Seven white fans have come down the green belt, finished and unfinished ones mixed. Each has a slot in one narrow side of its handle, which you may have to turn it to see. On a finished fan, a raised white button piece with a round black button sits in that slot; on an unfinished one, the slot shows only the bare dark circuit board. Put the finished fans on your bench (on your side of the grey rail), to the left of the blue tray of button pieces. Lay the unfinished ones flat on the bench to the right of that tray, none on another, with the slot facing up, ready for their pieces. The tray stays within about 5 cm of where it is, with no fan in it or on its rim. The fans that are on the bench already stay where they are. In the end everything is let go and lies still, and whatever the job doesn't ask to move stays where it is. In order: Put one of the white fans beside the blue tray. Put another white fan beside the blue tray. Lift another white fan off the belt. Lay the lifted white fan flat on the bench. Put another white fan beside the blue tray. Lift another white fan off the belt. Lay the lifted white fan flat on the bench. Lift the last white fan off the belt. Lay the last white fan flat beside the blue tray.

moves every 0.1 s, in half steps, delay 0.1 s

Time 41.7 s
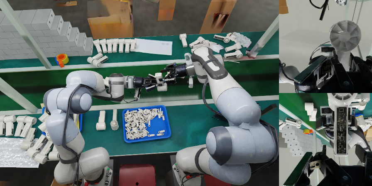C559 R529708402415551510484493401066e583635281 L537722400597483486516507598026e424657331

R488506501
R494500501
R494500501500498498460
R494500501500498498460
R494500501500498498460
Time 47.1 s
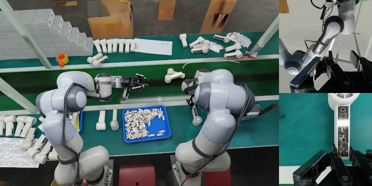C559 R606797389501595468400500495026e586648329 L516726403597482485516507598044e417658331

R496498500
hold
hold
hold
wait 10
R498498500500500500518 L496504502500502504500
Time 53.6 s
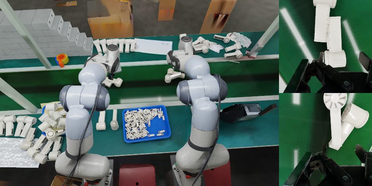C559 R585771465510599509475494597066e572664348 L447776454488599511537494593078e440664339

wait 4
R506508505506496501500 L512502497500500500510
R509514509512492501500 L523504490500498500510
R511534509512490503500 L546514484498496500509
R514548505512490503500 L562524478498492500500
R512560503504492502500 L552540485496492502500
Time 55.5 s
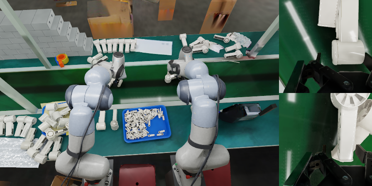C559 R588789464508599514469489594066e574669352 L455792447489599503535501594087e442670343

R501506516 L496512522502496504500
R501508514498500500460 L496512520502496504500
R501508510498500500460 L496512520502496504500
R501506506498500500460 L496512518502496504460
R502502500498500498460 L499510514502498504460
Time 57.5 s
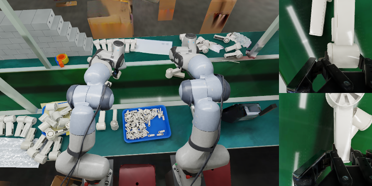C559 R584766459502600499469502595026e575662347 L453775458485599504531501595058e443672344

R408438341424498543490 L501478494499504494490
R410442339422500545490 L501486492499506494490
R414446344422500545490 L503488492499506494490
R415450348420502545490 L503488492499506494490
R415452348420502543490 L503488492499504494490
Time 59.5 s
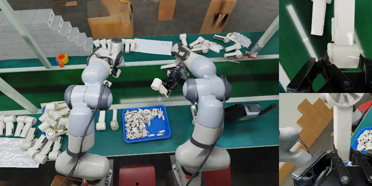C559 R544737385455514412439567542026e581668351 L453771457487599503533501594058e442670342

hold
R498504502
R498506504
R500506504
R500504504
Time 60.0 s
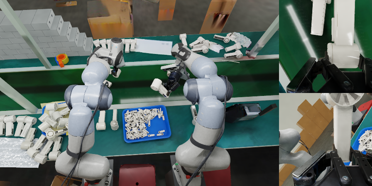C559 R544737384454514412439568542026e581667350 L453771457487599503533501594058e442670342

R500504504
hold
hold
hold
hold
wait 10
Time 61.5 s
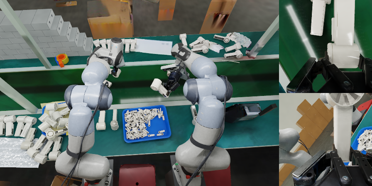C559 R543737385454514412440568542026e581668351 L453771457487599503533501594058e442670342

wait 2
R502498498
R502498498
R502498498 L498500496500496500490
R502498498 L495500489500492500490
R502498498 L481502462500474500490
R502498498 L470502433500456500490
L453500393500434500490
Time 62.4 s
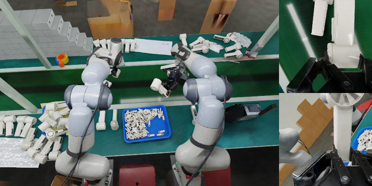C559 R543737385454514412439567542026e581668351 L451771457487599503527501596058e442668342

L440494360500418500490
L433488335500406500490
L430486321500402500490
L430486317500400500490
L435488315500400498490
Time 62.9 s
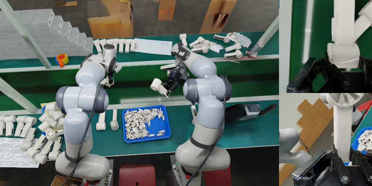C559 R543737385455514412439567542026e581668351 L438772434486599495467500594058e439656330

L438490320502400498490
L440492322502400498490
L444492324502402498490
L446492326502402498490
L447494331504402498490
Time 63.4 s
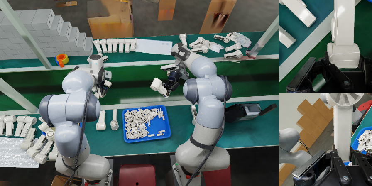C559 R543737385455514412439568542026e581668351 L423773406491599487416500555058e434644313

L449494335504402498490
L455510351504414498490
L462524368504424498490
L477548403504446496490
L488568433502462498490
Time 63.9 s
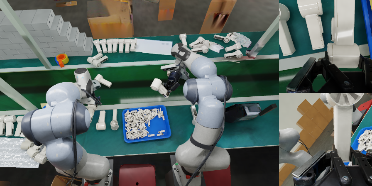C559 R543737385454514412439568542026e581668351 L412776381498599486400499503058e430638300

L500578460502480498490
L506584478500490500490
L505576490
L504568496
L506550501
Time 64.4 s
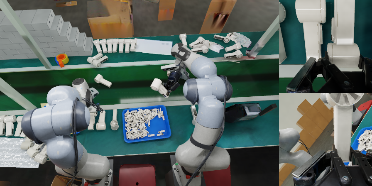C559 R543737385454514412439567542026e581668351 L412789376500599487400499494058e429639303

L508532501
L508516503
L508508505
L507504507
L508504505
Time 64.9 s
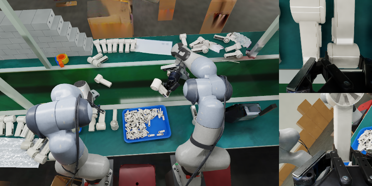C559 R543737385454514412439567542026e581668351 L412792375499599487400499493058e430641307

L508504505
L506504505
L502504504
L498504502
L496504502
L498504500
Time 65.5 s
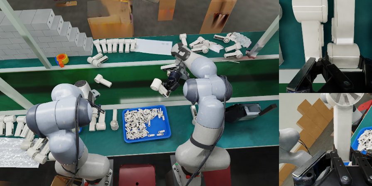C559 R543737385454514412439567542026e581668351 L413792376500599487400499495058e430641307

hold
hold
hold
hold
hold
R494502495502500498490 L500498500500500500520
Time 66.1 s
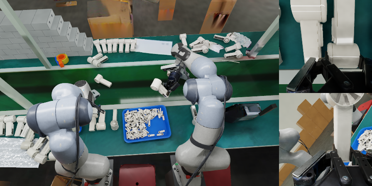C559 R543737385454514412439567542026e581667351 L412793376500599486400499495058e430641308

R489504493504500498490 L500498500500500500520
R456518476517498493490 L500490500500500500520
R423532459529498491490 L500482500500500500513
R379548435546496484490 L500460498
R351554412556494481490 L502438496
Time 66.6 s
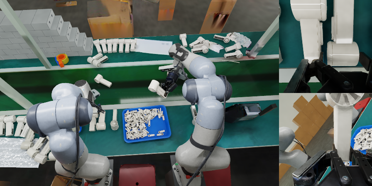C559 R538740384455521413441565547026e578664347 L412793377500599487400499495078e430641307

R335556397562492478490 L500400498
R333556388564492478490 L498368500502500500500
R338556387566496478490 L491334515506500503500
R343558393564498478490 L483314531510498505500
R344560399564502478490 L476314546512498505500
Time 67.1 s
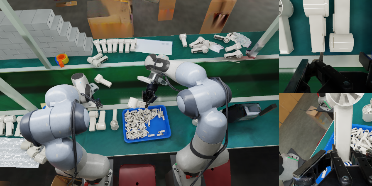C559 R503754367468562429443547567026e565647326 L414773383503599489400502496078e429637297

R342558405562504480490 L469326555511498507500
R340558409562504482490 L467360549509498509500
R339558413562504482490 L468392541505498509500
R341558417562502482490 L472436522501498508500
R344560424564500480490 L475464506497498510500
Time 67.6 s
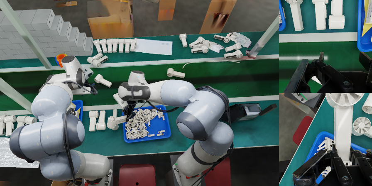C559 R472766349479589460446524581026e557641309 L412747395503600498400503496078e428635286

R356566433558500481490 L479484492495498508500
R361576443551500487490 L479494486495498508500
R389594462537500491490 L481496486495498508500
R413610480524502496490 L481496486495498508500
R444612501512504499490 L481496486495498508500
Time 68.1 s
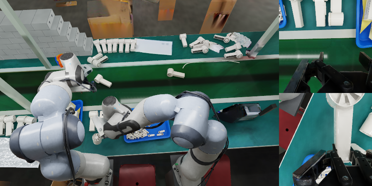C559 R452779335490599491445502583026e547644307 L411745395503600498400503496078e428635286

R463608515504504500490 L481496488495498508500
R474588518 L487496491497498506500
R477568514 L494496495
R475542510502504504490 L500496498
R476524504504504504490 L502496498
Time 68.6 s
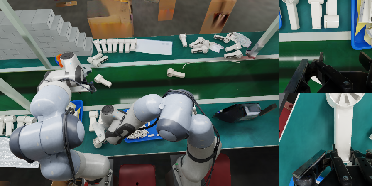C559 R451795336491599491445502584026e537651313 L409745394500600496400499495078e428635286

R476510502504504504490 L504498498
R478502502 L504498498
R478500502 L504498498
R480500504 L504498498
R480500504 L504498498
R480500504 L504498498
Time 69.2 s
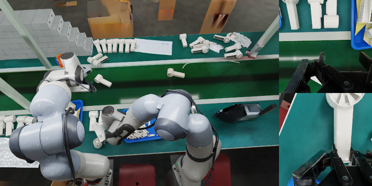C559 R450796336490599492445501584026e536652314 L409745394499600497400499495078e428635286

R482502502 L504500498
R488504501
R492506501
R498506502
hold
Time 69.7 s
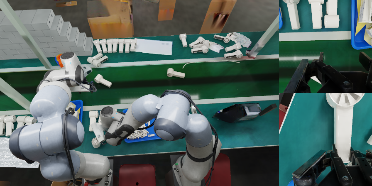C559 R447796337489599493447500585026e535653314 L409744394499600497400499495078e428635286

hold
hold
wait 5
R500498500500500500518 L499504506502496500500
R500498500500500500518 L501506514500494500500
R500490500500500500518 L506524547500478498500
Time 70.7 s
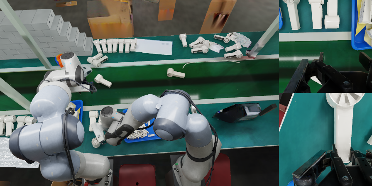C559 R447797337489599493447500585034e535653314 L409745394500600496400499494078e428635287

R502482500500500498510 L509542581501462494500
R504460498 L516568632501442492500
R508440497 L522594677499428488500
R520408498 L523614705497418488500
R530384499498502496500 L524626721497414488500
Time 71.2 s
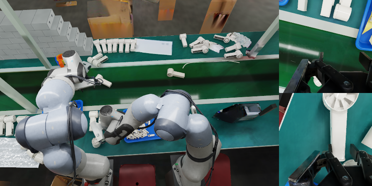C559 R446792338489599495446498584044e538650312 L411751409504600499409503460078e429640301

R563370512498510496500 L526632725497414486500
R596366523499516494500 L526628723499414486500
R635386534499522492500 L524616703499422486500
R663404543499526490500 L521604685501428486500
R659428537499526492500 L517582644501446488500
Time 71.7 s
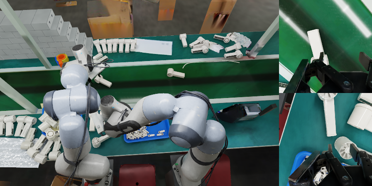C559 R458770347492600499455498589044e550642304 L415769442508600502442507419078e433655330

R646444529499522494500 L514564608501462488500
R606464510496516496500 L510542569499478488500
R571476494494510497500 L508528543499488488500
R540488484494504499500 L504520526499494488500
R522494480492502501500 L502520518499496490500
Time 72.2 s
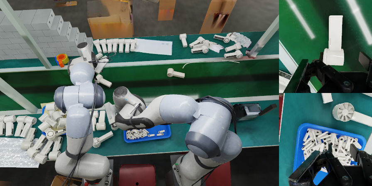C559 R476763355496600502465497593044e562637296 L416774453509600504455508411078e433666340

R516498479492500501500 L503524514499496490500
R514496479492500501500 L505526512499496490500
R514496481494500501500 L503526512499498492500
R514496481494500501500 L501522512
R512496483494500501500 L503512510
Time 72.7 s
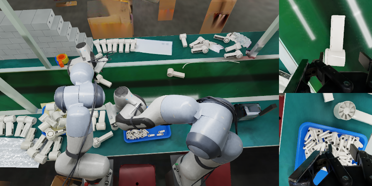C559 R477763353496600500465499594044e562636295 L416777454512599504458508410078e433668342

R509494489 L503504506
R507494493 L504496502
R502496496 L502492498
L500492496
L501494494
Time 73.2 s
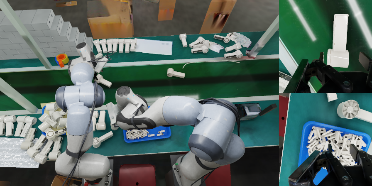C559 R478762352496600498465500594044e564636294 L417778456513599504457509410078e432670343

R496502500 L501496492
R496502502 L501496492
R496502502 L501496492
R496502502 L501496492
R496502502 L501496492
R496502502 L501496492
R496502502 L501498492
R496502502 L501498492
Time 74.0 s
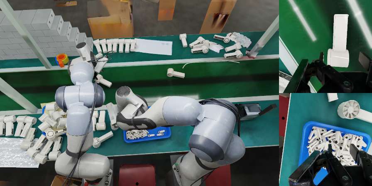C559 R478762352496600498465500594044e564636293 L417777456513599504457509410078e432670343

R496502502 L501500494
R496502502
R496502502
R496502502
R496502502 L500502504
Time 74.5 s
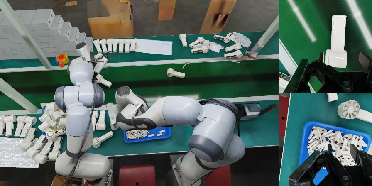C559 R478762352496600498465500594044e564636293 L417777455514599503457509410078e432669343

R496502502 L500502504
R498502502 L510508505
L522514506500502498500
L524532506
L519550508498502500500
L513566509496502502500
L507580513494502501500
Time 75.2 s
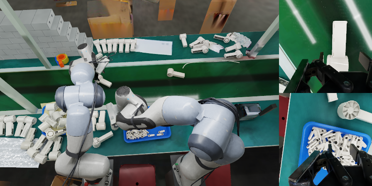C559 R478763352496600498465500594044e563636294 L421780453515599501455508411078e433670343

L505586514494502503500
L503586516496502504500
L500574518
L500560518498502504500
L498540518
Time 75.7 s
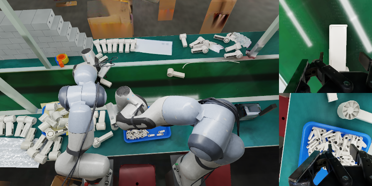C559 R478763352496600498465500594044e563636294 L422792451515599497454504411078e433675346

L498524522
L496516524
L496512524
L496514522
L494514520
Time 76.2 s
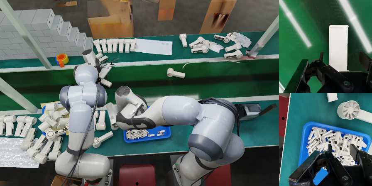C559 R478763352496600498465500594044e563636294 L423794451515599496454503411078e433677347

L494514518502500502460
L495510516502500502460
L495504512502500502460
L493498505500500502460
L494496501500500500460
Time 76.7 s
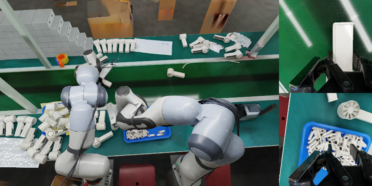C559 R478763352496600498465500594044e563636294 L423796453514599497453504412041e433679349

L496494498500500500464
L498494496500500500464
L500494496500500500464
L502492496
L502490496
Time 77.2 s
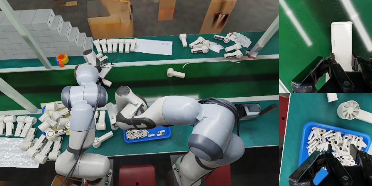C559 R478763352496600498465500594044e563636294 L422796454513599497454504411036e433679348

L502468496
L502446496
L503408494
L503374490
L503366486
L504372482
L502412480
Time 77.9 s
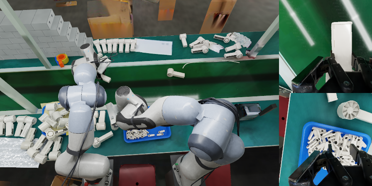C559 R478763352496600498465500594044e563636294 L422778456516599499453506412036e433674346

L500450480495498506490
L498482482495498506490
L496498482495498506490
L495502484495498506490
L495502484495498506490
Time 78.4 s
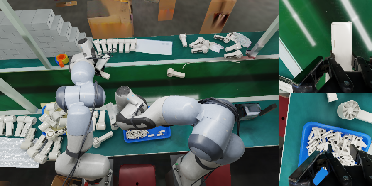C559 R478763352496600498465500594044e563636294 L423772455516599499453507412036e433670343

L495500484495498506490
L495500484495498506490
L497500486495498506490
L501498488
L503496492
L503494494
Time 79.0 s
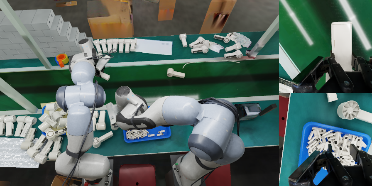C559 R478763352496600498465500594044e563636294 L422773454513599497454503412036e433670343

L500492496
L498492496
L498494498
hold
hold
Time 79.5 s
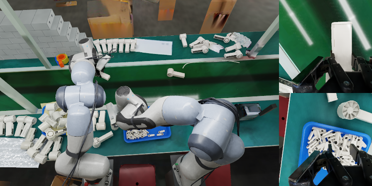C559 R478763352496600498465500594044e563636294 L422772453513599497454503411036e433669343

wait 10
R497498506498502502500 L502498498502500498490
R497494514498506504500 L507496495505500494490
R492480547487520509500 L524476474516500483490
R487464579476536516500 L542458454529500472490
R477444624464552523522 L569428422542500456490
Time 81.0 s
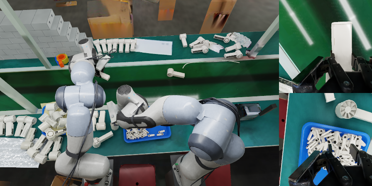C559 R478761355492600496473502596044e564636296 L423771453516599501454508412036e433664338

R470432658453562528522 L586404389551502444490
R460432679447568531520 L595390366556502439490
R452438690443570533508 L592384354560500439490
R448444694441572533500 L581394361555498447490
R444446696441574533500 L568408374550496454490
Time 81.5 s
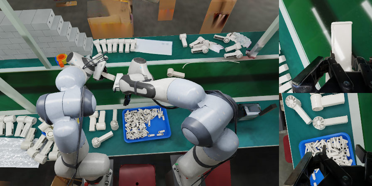C559 R476744384465591478515528595066e562640307 L440754437552580530464552423036e430647318

R445448690443572533500 L547432406537496467490
R445448684445568531500 L532450437528496478490
R452458654451556528500 L517468467517496488490
R458466629460546522500 L509476489513496491490
R466484585470528515500 L504482500509496493490
